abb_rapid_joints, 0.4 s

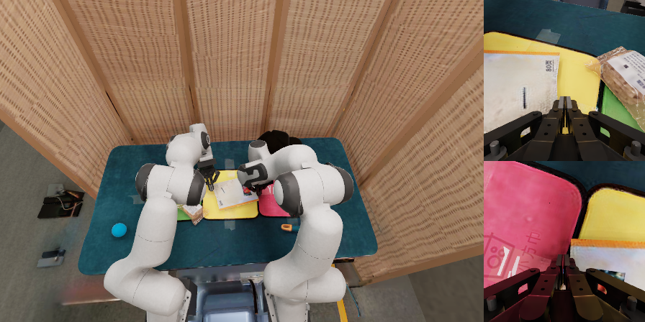R joints -8 23 18 -130 -13 137 138, 459 -163 31, -25 -7 -97, -29 96 1, 1. L joints -22 47 14 -89 -26 89 119, 485 85 49, -71 -18 -68, -29 95 6, 1. Camera -98 -36 1208, 54 -3 -84, -3 -100 2
T_ROB_R: MoveAbsJ [-7.6,23.5,17.8,-129.9,-12.5,136.5,138.2], vmax, fine, tool0;
T_ROB_R: g_MoveTo 1.3;
T_ROB_L: MoveAbsJ [-21.8,46.7,14.1,-89.1,-25.7,88.5,119.2], vmax, fine, tool0;
T_ROB_L: g_MoveTo 1.4;

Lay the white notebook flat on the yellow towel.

T_ROB_R: MoveAbsJ [-6.6,25.1,17.6,-128.7,-13.4,137.6,139.3], vmax, fine, tool0;
T_ROB_R: g_MoveTo 0.1;
T_ROB_L: MoveAbsJ [-20.8,50.0,12.1,-86.7,-28.5,89.2,120.6], vmax, fine, tool0;
T_ROB_L: g_MoveTo 0.4;
